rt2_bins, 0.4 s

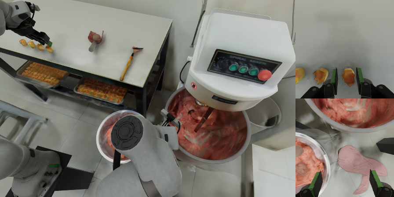R 189 -53 762, 22 -21 -95, -48 -87 8, 88. L 538 631 869, 40 -2 -91, -4 -100 0, 38. Camera 40 -43 1353, 51 12 -85, 24 -97 0

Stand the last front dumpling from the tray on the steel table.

0 128 128 128 128 128 128 0 106 148 181 128 128 128 1
